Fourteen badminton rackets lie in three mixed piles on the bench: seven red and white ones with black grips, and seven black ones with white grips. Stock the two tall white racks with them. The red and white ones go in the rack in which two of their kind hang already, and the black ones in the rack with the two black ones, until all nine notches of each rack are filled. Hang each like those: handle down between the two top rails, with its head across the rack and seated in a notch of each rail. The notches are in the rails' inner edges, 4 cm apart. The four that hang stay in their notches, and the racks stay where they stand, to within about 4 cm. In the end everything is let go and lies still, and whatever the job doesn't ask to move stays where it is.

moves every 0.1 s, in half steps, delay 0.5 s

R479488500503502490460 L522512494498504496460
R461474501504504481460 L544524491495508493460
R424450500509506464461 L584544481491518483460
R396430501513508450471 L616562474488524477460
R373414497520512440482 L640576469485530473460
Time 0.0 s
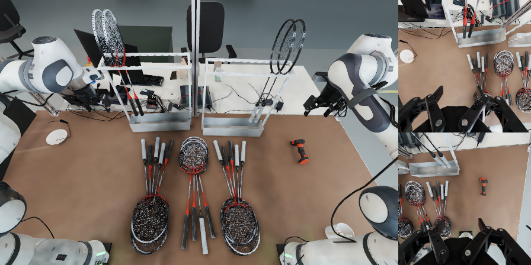C555 R638654383500600494600500497089e635612274 L386662391504600506600497497088e372610269

R362406495526514439492 L651582469486532471467
R361408497534514444500 L656586469486532469476
R362412500541514448500 L656586469486530469486
R364416501549512454500 L654586473486524469500
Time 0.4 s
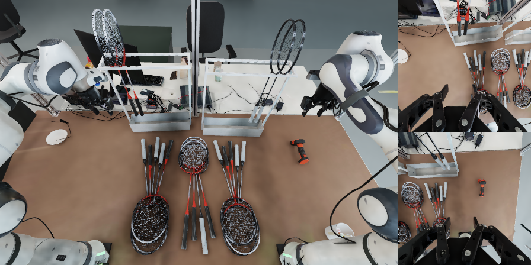C555 R632651384509599496599490497060e633612274 L392665389508600503599492493062e373611269

R363418498555512460500 L652586476485518470500
R364422492560508467500 L653588479484510472500
R366424485564506472500 L653588482483504474500
R371428479567502476500 L654590484480496475500
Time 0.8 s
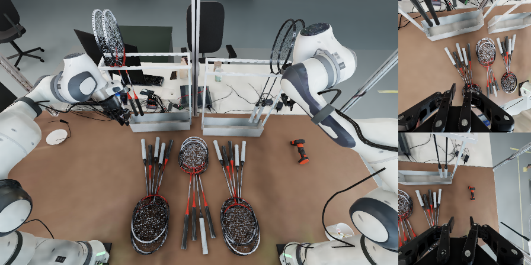C555 R609637382539591510592462490046e624613274 L415677383522597491595476480025e375612272

R373432476569498480500 L655590487476488477500
R378436472570494482500 L656592490474478481500
R381440471571488485500 L655592494473472482500
R385442467571482488500 L656590493476468486500
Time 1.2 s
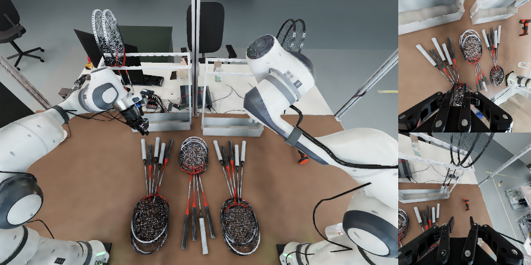C555 R585625381557575534582449475046e615614273 L439691378535591480588461475023e378614279

R390444463573478489500 L656588493478466490500
R401444452572474491500 L658584489485466494500
R407444445571470492500 L660580486490466497500
R417446439567464495500 L661576479499468502500
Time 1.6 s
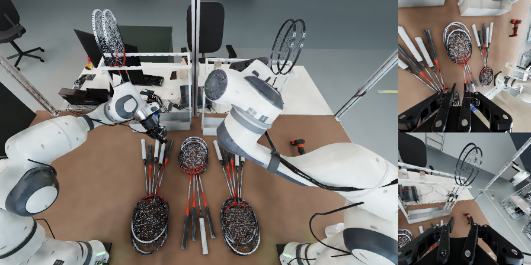C555 R564614376562553558578453459046e610615269 L462705375546584471584448485023e383619288

R426448432567460495500 L662574475506468506500
R436450427564456497500 L659572471514470512500
R443456422562452496500 L657572467519470515500
R453460418557448498500 L648576471522474517500
